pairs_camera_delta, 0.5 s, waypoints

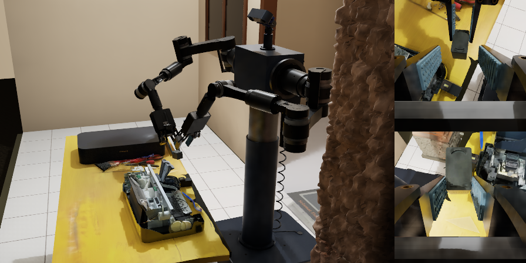R -104 92 1947, 36 90 -23, -84 21 -50, 30. L -64 57 1878, -37 62 69, 77 -21 60, 48. Camera 873, 0 -94 -34

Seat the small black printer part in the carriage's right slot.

R: position x=+1 y=-3 z=-4 rotation rx=-0.6 ry=-4.2 rz=-1.4 grip=-4 | L: position x=+0 y=+0 z=+0 grip=+2
